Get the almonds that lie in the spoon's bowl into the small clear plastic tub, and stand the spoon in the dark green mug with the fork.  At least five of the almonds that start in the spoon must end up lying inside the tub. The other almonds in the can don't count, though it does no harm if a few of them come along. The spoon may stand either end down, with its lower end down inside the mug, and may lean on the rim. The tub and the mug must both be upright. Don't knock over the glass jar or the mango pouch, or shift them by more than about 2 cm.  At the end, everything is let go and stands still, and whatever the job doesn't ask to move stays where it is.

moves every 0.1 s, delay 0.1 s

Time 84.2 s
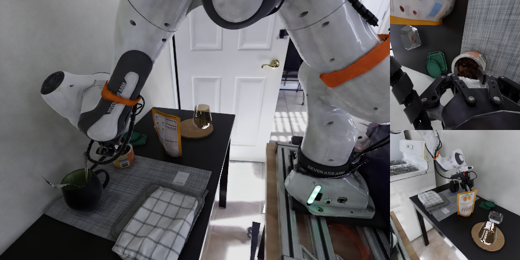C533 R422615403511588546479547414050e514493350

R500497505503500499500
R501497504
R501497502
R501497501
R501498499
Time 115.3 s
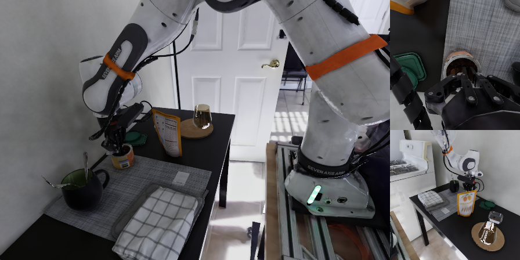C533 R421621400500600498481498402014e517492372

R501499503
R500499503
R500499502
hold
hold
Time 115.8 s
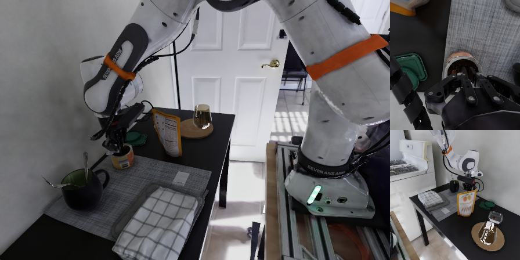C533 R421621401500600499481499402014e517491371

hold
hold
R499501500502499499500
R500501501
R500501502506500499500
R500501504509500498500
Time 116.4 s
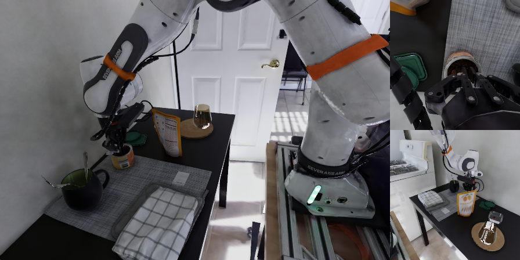C533 R421621400500600500482500402014e517491370

R501501505513500497500
R500501505515501497500
R500501505514502498500
R499502506513502499500
R500503510510502499500
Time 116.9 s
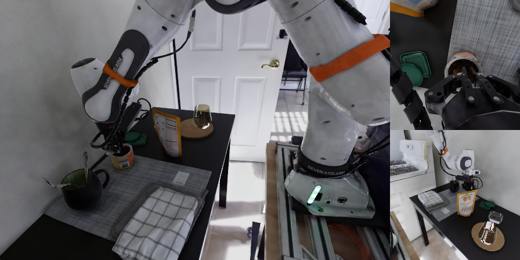C533 R422620401503599513484513402014e516491365

R500503513507502499500
R500504515505502500500
R500505516504502500500
R499508513503502500500
R498510510503502500500
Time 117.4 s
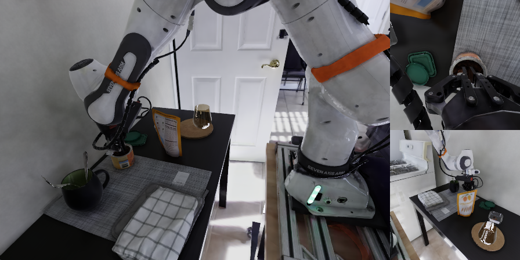C533 R423620404504598518483518403014e516491363

R497510507
R497509506
R496508506
R496507506
R496507506
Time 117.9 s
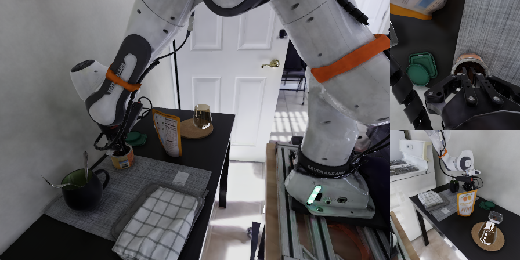C533 R423620404504598518483519403014e515491363

R496507506
R496506505
R496505503
R496502502
R496500500
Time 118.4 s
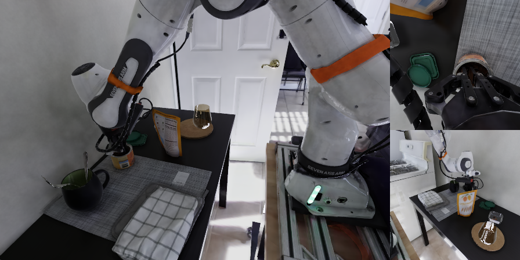C533 R423622406505598521482521404014e515492363

R496499499
R498499498
hold
hold
hold
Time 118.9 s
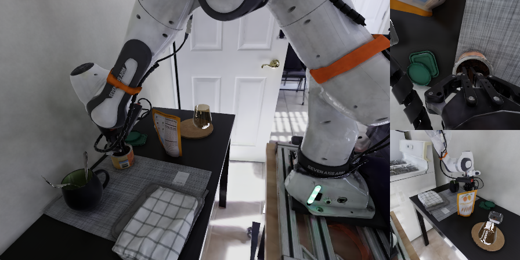C533 R422622406504598521482521404014e514493364

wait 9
R499499501
R497501502
R497502502
R498504502
R498506502
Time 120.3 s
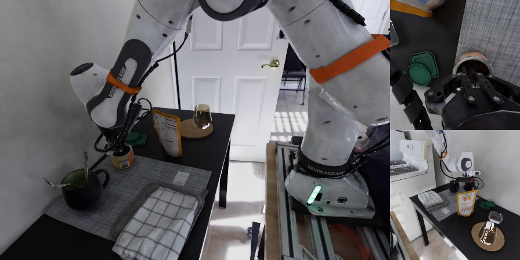C533 R422622406504598520482521404014e514493364

R498507502
R498506502
R498505501
R498505500
R498505499
R498504497
R498504496
R498504494
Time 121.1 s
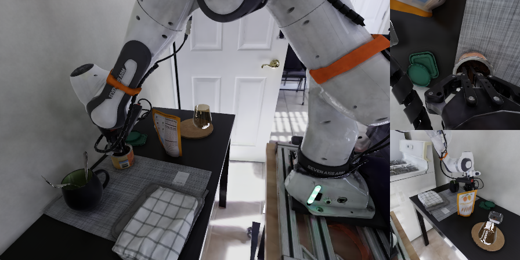C533 R422623406505598520482521404014e514493364

R499504494
R499504494
R499504494
R500503496
R500504497
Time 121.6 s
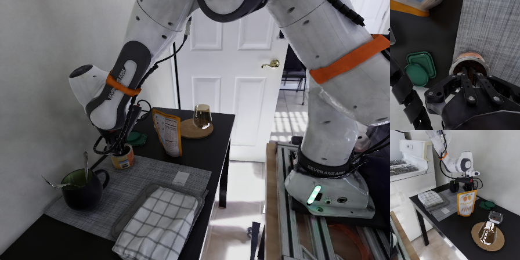C533 R422623404505598520482520404014e514493364

R500504498
R500504499
R500500500
hold
hold
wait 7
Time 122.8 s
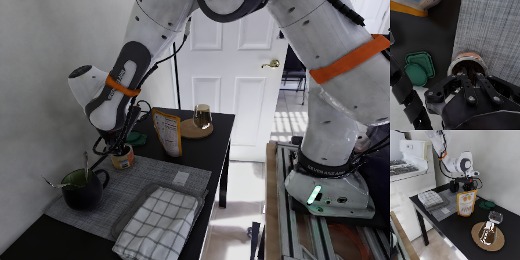C533 R421623404505598520482521404014e514493363

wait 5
R500498499
R500495499
R499492498
R499489497
R497488495
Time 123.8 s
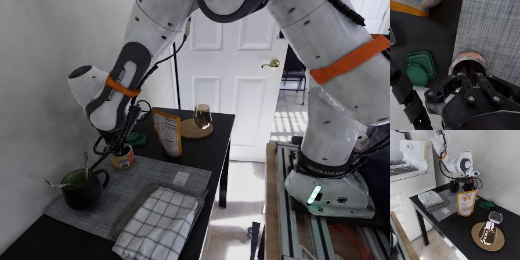C533 R422623404505598521482521404014e514493363

R495487494
R495488494
R496489495
R497491495
R499491496
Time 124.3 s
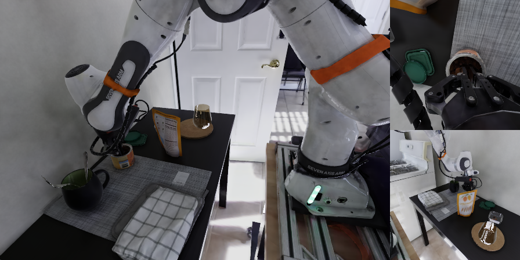C533 R420622402503598521482521404014e514493362

R500492497
R501492498
R501492499
R501492499
R501493499
R501494499
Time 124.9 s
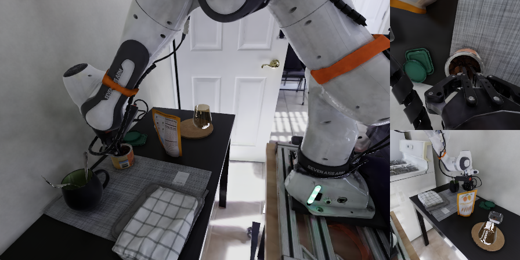C533 R419621402504598521482521404014e514493362

R501497499
hold
hold
R500502499
R500502499
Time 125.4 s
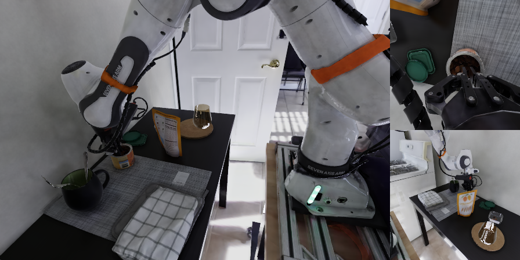C533 R420620402504598521482521404014e514492362

R500502499
R500502499
hold
hold
hold
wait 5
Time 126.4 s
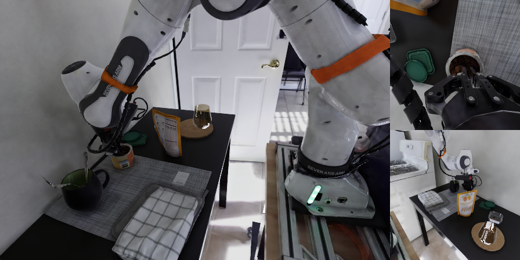C533 R420620402505598520482521404014e514492362

hold
R500501500500501500500
R500500500500503500500
R500500501500506500500
R501501502501510500500
R501501503501513500500
R500500504502514499500
R499500504502514499500
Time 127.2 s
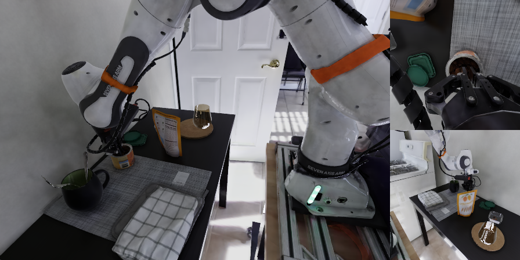C533 R421620402506598520473521406014e514493362

R497499505503515499500
R496500505503512500500
R495500505503510500500
R495501506502506500500
R496501507502504499500
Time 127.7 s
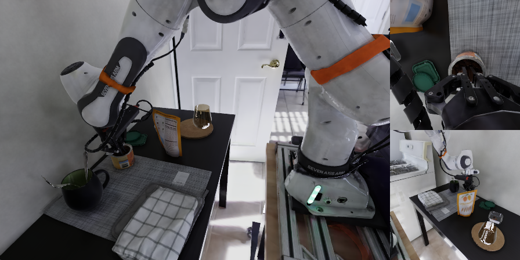C533 R422620403509597520460523411014e514493362

R496500509502503499500
R496500509
R496500510
R496500510
R496500509
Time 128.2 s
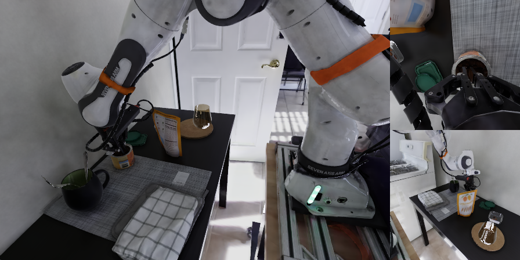C533 R422621406510597521459524412014e513494362

R496500508
R495500506
R495500505
R495499504
R495499503
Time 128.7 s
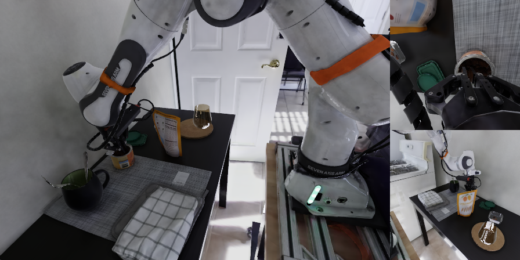C533 R422621407511597522458524412014e513495363

R495499503
R496499503
R497500502
hold
hold
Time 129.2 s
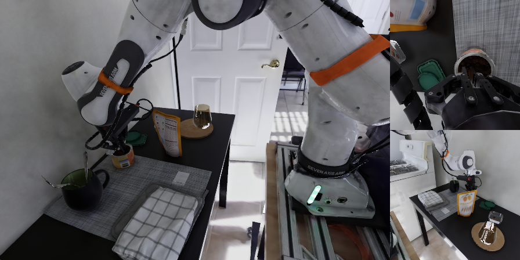C533 R421621408511597522457524413014e512495363

hold
hold
hold
hold
hold
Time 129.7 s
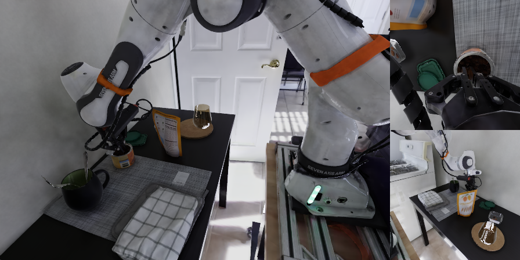C533 R421621408511597522458525413014e512496362

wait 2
R501501500
R501502500
R501504501
R502505501
R502506501
R501507502
R501506502
R500504502
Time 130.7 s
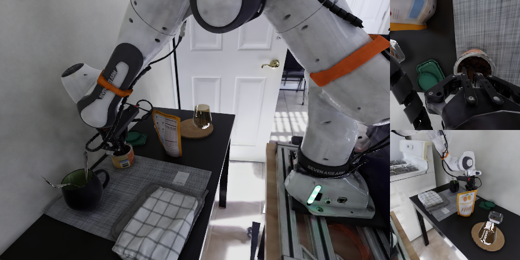C533 R421622408512597522458525413014e511496362

R499503502
R499502501
R499502501
R499502501
R499502501
R499502501
R499502501
R499502501
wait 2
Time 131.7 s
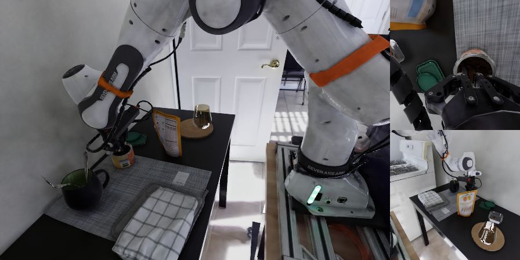C533 R421623408511597522458525413014e511497362

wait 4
R501501499
R501502499
R501503499
R501504500
R501504500
R501505500
R501505500
R501505500
R501505500
R501505500
R501505500
R501505500
R501505500
R501505500
R502506499
R502508499
R503509499
R503510498
R504512498
R504513497
R504513497
R504513497
R505513498
R505513498
R505513498
R505513498
R505513498
R505513498
R505513498499500500486
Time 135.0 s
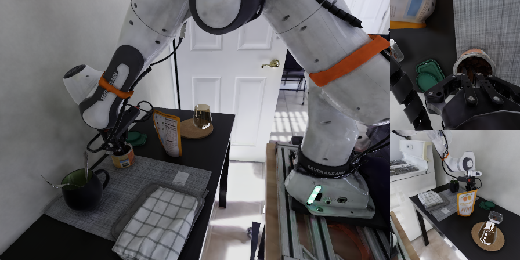C533 R421623409510597522458524413014e511497362

R505513498499500500486
R505513498500500499488
R506513497
R506513498
R506513498
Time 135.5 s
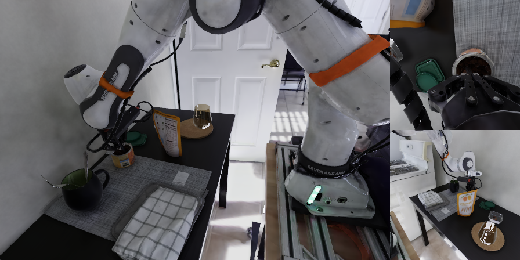C533 R421623409509597522458524413000e511497363

R506513498
R506513498
R506513498
R506513498
R507513498
R506513498
R507513498
R507513498
R507513498
R507513498
R507513498
R507513498
R507513498
R506509498
R505506499500500499500
R504501499499499500500
R503495499499498500500
R504492497498494500500
R504489495497490500500
R504489494494487501500
R504490494492485502500
R504490495490483503500
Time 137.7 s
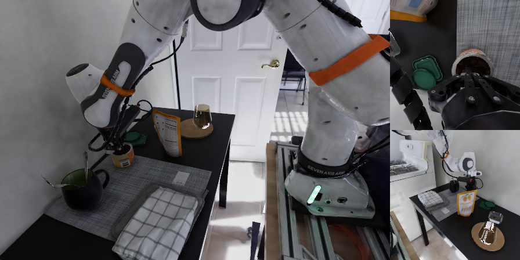C533 R420623408507598519467521408000e512496364

R505490495489483503500
R505490495488483502500
R504490494488483502500
R504490494486487503500
R504491494484491504500
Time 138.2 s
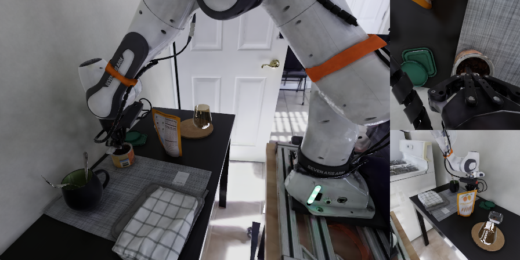C533 R420623407501600506487506401000e515494372

R504492496482495504500
R504492497480497504500
R504492497482498503500
R503492496483499503500
R500494497487499501500
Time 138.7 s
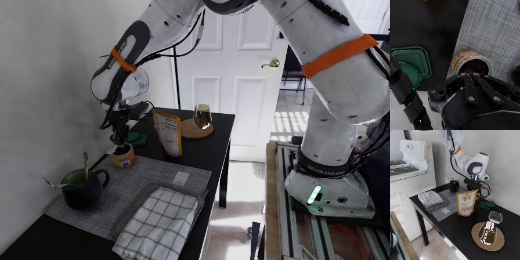C533 R421622408494598484493483402000e518494381

R498496498491499500500
R496498500494499500500
R494500500496499499500
R495501499497499499500
R496501498
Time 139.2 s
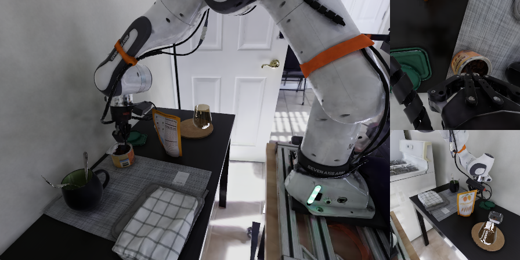C533 R421621409492597475494475403000e520494386

R497500498
R497499498
R497498498
R497498498
R498499499
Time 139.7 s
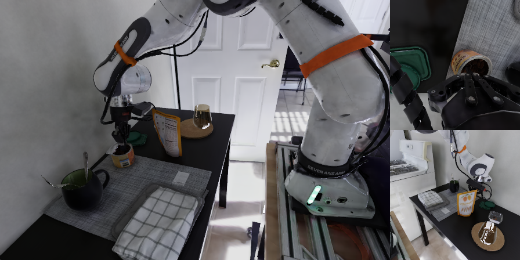C533 R421621408492596475494474404000e520495386

hold
hold
hold
hold
hold
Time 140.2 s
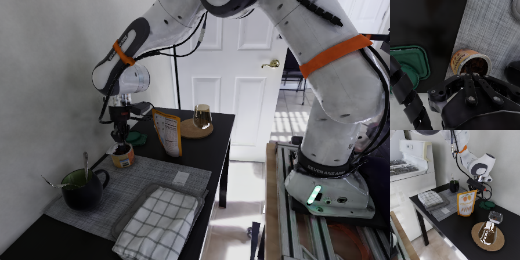C533 R420621408493596473494473404000e519496386

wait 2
R500501500
R500502499
R500504499
R500505499
R500504499
R500503498
R499502497
R499501495
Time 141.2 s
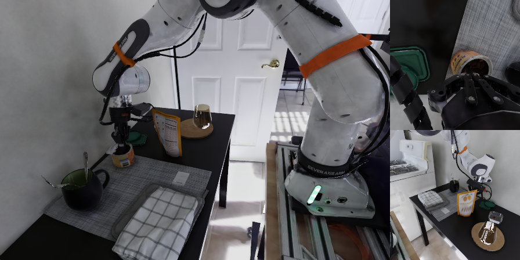C533 R421623408494596473494473404000e519497386

R499501494
R500501494
R500501494
R501501494
R501501493
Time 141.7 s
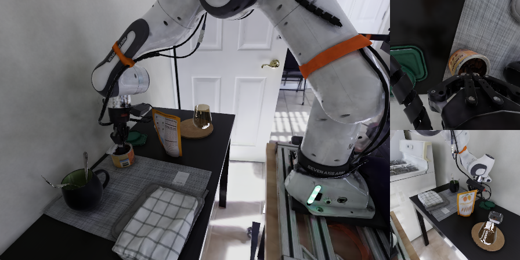C533 R420622406493596472495472404000e519497386

R502501493
R502502494
R503502496
R503502497
R503501497
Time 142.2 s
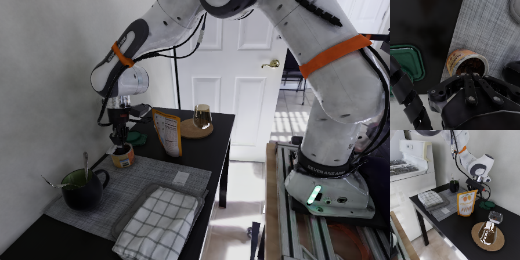C533 R420622405494596472495472404000e519497386

R503501497
R502501498
R502499499
R502498500
R502497501
R502496502
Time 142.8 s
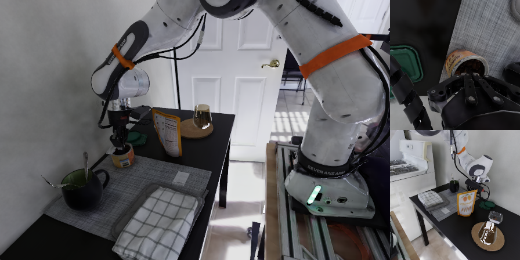C533 R420624404493596473495472404000e518496386

R502496502
R502498501
hold
hold
hold
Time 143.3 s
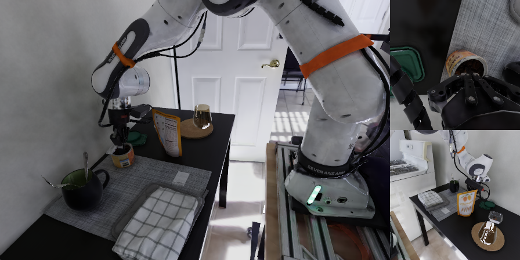C533 R421623405493596473494473404000e519495385

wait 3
R499495500
R499489500
R499478499502500500500
R499469498504501499500
R500468495510503498540
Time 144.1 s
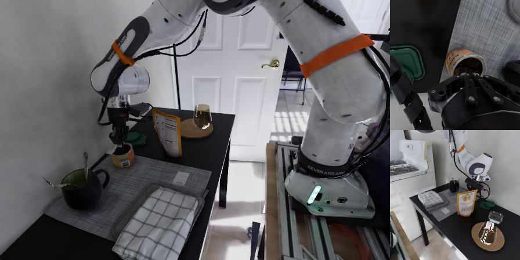C533 R420620405492596474494474404000e520494384

R503471493516504497540
R504478492521507498540
R503483492524509499540
R503490495520513503540
R502495498515516507540
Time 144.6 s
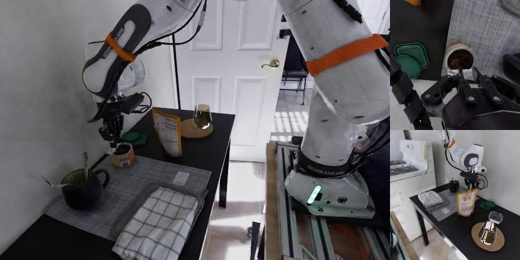C533 R418610402491600495484494401034e522487374

R502501503510518511540
R503505507507519513540
R503507507506519514532
R502508505505518514523
R501510501505513512514
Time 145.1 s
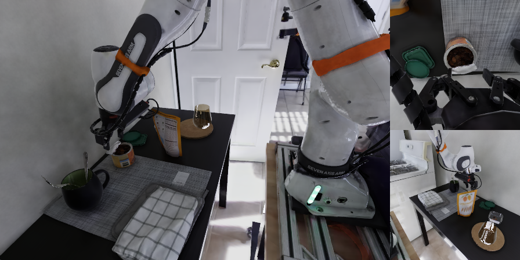C533 R416611403476597511460500409078e523483366

R500511499505508510505
R499511499505505507500
R497512499504503506500
R496513500504502504500
R495515500504501503500
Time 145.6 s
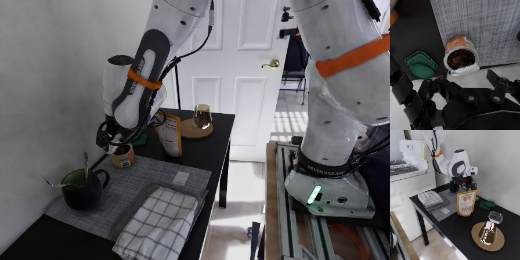C533 R417613403466592519448498415088e522483362

R494516501504500503500
R494515500504499502500
R494513500503499501500
R495511500
R495509499
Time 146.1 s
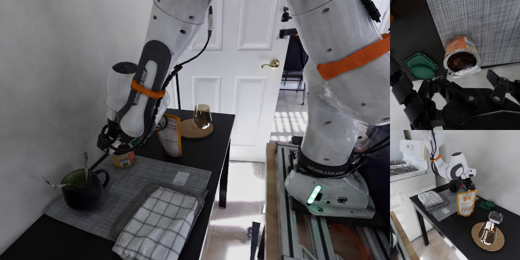C533 R417615404463590522446498416088e520485360

R495508499502497499500
R495508499501497499500
R495507499
R494506500
R494503501
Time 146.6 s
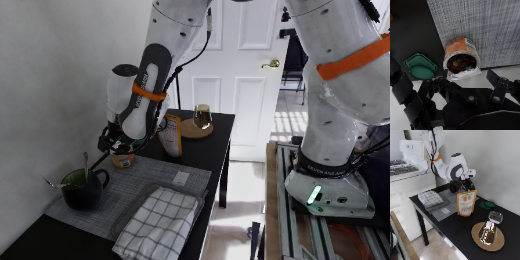C533 R417616404463590523447500415088e520486360

R495501501
R497500500
hold
hold
hold
